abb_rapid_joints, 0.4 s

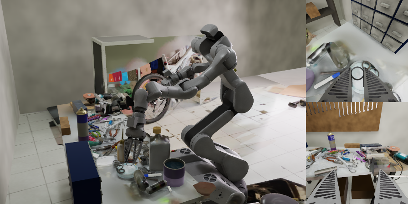R joints -128 4 8 -163 5 -18 6, 335 -265 180, 92 -2 -38, -2 -100 0, 119. L joints 4 -11 -31 -71 -10 61 54, 695 449 86, 37 49 -79, 77 -64 -3, 33. Camera 1030 1679 855, -33 -88 -34, -94 35 0
T_ROB_R: MoveAbsJ [-127.5,4.1,8.1,-162.8,5.0,-17.6,6.0], vmax, fine, tool0;
T_ROB_R: g_MoveTo 118.5;
T_ROB_L: MoveAbsJ [4.1,-11.1,-30.8,-70.9,-10.0,60.9,53.9], vmax, fine, tool0;
T_ROB_L: g_MoveTo 33.2;

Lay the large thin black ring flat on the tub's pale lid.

T_ROB_L: MoveAbsJ [0.4,-10.3,-35.1,-64.1,-5.2,58.8,50.3], vmax, fine, tool0;
T_ROB_L: g_MoveTo 22.1;
